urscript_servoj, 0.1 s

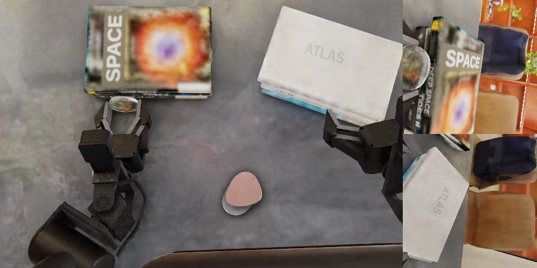R joints 33 -8 -1 -136 -5 44 7, 368 -214 162, 82 15 -55, 18 -98 -1, 107. L joints 3 29 -52 -76 39 -26 33, 407 173 22, 94 -4 -35, 1 -99 12, 55. Camera 154 38 911, 22 -1 -98, -2 -100 0
servoj([0.5783, -0.1450, -0.0173, -2.3770, -0.0847, 0.7761, 0.1136]) # right
rq_move(0) # right
servoj([0.0482, 0.5047, -0.9009, -1.3321, 0.6754, -0.4516, 0.5755]) # left
rq_move(123) # left

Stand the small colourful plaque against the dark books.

servoj([0.0426, 0.4963, -0.8997, -1.3138, 0.6779, -0.4583, 0.5649]) # left
rq_move(152) # left
